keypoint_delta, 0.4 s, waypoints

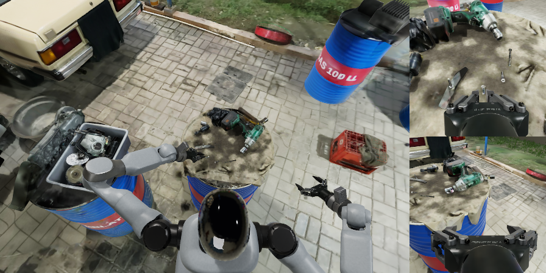R 505 1086 403, -30 60 75, 92 -2 38, 102. L -16 1214 607, 64 70 31, 44 0 -90, 15. Camera 1252, -1 85 52, 100 1 0

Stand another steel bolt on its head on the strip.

L519527500499503499493503506
